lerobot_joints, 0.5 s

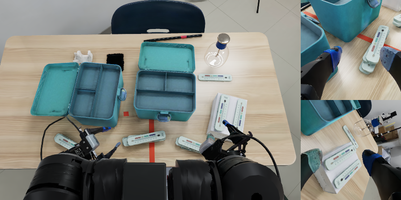R joints -70 35 9 125 -25 -14 3, 174 -199 204, 90 15 -41, 42 -55 72, 55. L joints 29 -34 6 80 14 -34 -46, 172 129 116, 57 -78 -27, -82 -57 -7, 56. Camera -6 0 888, 37 0 -93, 0 -100 -1
{"right_j1.pos": -70.4, "right_j2.pos": 35.1, "right_j3.pos": 9.1, "right_j4.pos": 124.9, "right_j5.pos": -24.6, "right_j6.pos": -14.2, "right_j7.pos": 2.7, "right_grip.pos": 60, "left_j1.pos": 29.2, "left_j2.pos": -33.8, "left_j3.pos": 6.0, "left_j4.pos": 79.5, "left_j5.pos": 13.7, "left_j6.pos": -34.3, "left_j7.pos": -46.1, "left_grip.pos": 61}

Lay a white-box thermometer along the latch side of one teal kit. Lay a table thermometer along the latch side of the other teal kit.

{"right_j1.pos": -60.1, "right_j2.pos": 28.0, "right_j3.pos": 8.1, "right_j4.pos": 132.9, "right_j5.pos": -11.6, "right_j6.pos": -4.0, "right_j7.pos": -19.3, "right_grip.pos": 60, "left_j1.pos": 31.3, "left_j2.pos": -37.8, "left_j3.pos": 10.0, "left_j4.pos": 98.5, "left_j5.pos": 4.1, "left_j6.pos": -34.9, "left_j7.pos": -15.6, "left_grip.pos": 60}
